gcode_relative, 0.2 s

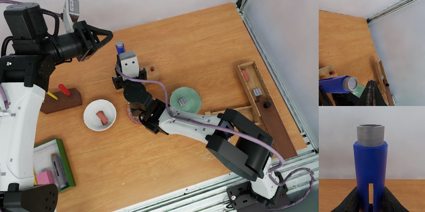R 518 5 191, 100 4 -2, 4 -100 -3, 24. L 522 25 304, 33 -87 -37, -31 -47 83, 0. Camera 153 -3 759, 29 -9 -95, -29 -96 0

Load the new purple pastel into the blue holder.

T1 G91 G1 X0.7 Y-0.2 Z-9.2 A-0.4 B0.2 C-0.3 S12.8
T2 G91 G1 X1.7 Y-2.2 Z-11.7 A-0.2 B-0.1 C0.4 S0.0
